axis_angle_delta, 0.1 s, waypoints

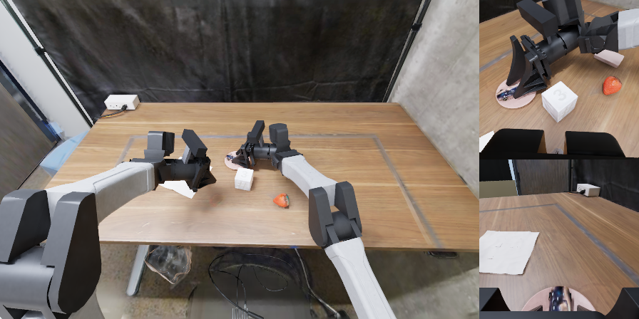R 627 50 18, 32 92 -23, 94 -33 1, 42. L 455 117 95, 44 -74 -51, -84 -54 5, 0. Camera 37 18 637, 68 2 -73, 2 -100 -2

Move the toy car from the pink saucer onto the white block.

right position: -0.1 -0.1 -0.4; rotation: -0.46 0.78 0.41 1.4; gripper: 4.3
left position: 0.0 0.0 0.0; rotation: -0.73 -0.48 -0.49 0.2
